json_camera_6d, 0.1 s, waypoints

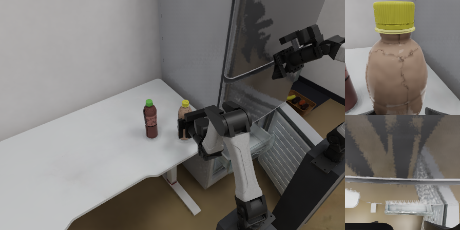R 466 -175 1077, -40 9 91, 82 -42 40, 74. L 63 50 1169, -36 -51 78, 93 -25 27, 73. Camera 913, -1 -73 -68
{"right": {"position": [0.466, -0.175, 1.077], "rotation": [-0.415, -0.905, -0.094, 0.818, -0.416, 0.397], "gripper": 0.074}, "left": {"position": [0.063, 0.050, 1.169], "rotation": [-0.061, -0.820, -0.569, 0.929, -0.254, 0.267], "gripper": 0.073}}

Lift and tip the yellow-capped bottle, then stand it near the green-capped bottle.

{"right": {"position": [0.466, -0.174, 1.077], "rotation": [-0.415, -0.905, -0.094, 0.818, -0.416, 0.397], "gripper": 0.074}, "left": {"position": [0.061, 0.051, 1.168], "rotation": [-0.067, -0.818, -0.571, 0.926, -0.264, 0.270], "gripper": 0.032}}
